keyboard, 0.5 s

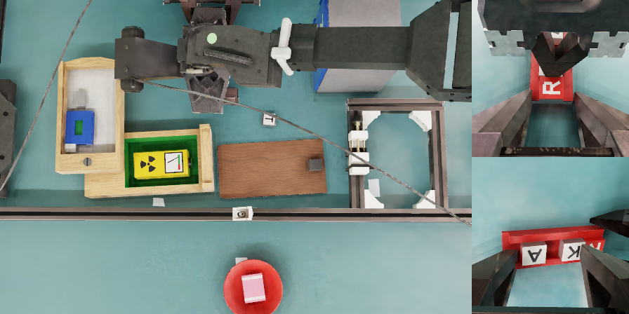R -47 784 287, -1 97 23, 3 -23 97, 49. L -46 791 337, -1 61 -79, -100 1 2, 32. Camera 804, -1 98 18, 100 1 0

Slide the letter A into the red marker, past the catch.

R> d1 s6 L> r1 x32
